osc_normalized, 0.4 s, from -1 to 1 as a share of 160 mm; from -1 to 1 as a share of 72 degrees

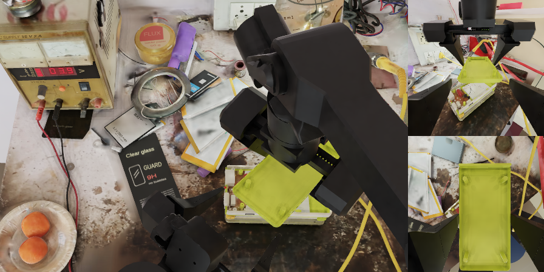R 310 -97 144, 7 -14 -99, -67 -74 6, 73. L 238 -34 154, 73 -66 -19, -66 -75 5, 86. Camera 65 12 683, 48 1 -88, 2 -100 0

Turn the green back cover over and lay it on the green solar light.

[0.000, 0.000, 0.000, 0.000, 0.000, 0.000, -0.57, 0.121, -0.097, -0.032, -0.011, -0.003, -0.002, -1.00]
